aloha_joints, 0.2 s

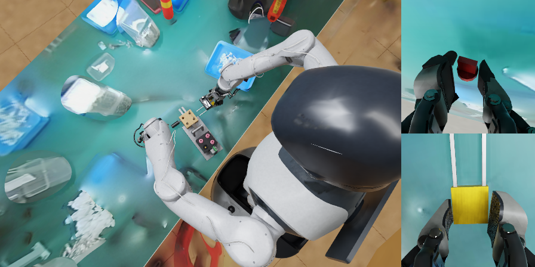R joints -11 -51 -28 -75 -30 -22 19, 424 -160 13, 11 41 -90, 97 -25 1, 40. L joints 19 -79 10 -39 67 -39 -45, 554 237 30, 29 30 -91, -96 15 -25, 21. Camera 215 203 1179, 12 -16 -98, -77 -63 1
[0.323, -1.383, 0.180, -0.678, 1.167, -0.686, -0.778, 0.18, -0.188, -0.890, -0.489, -1.305, -0.522, -0.391, 0.339, 0.33]

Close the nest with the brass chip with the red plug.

[0.320, -1.290, 0.065, -0.803, 0.993, -0.661, -0.910, 0.08, -0.191, -0.892, -0.491, -1.304, -0.522, -0.391, 0.342, 0.22]
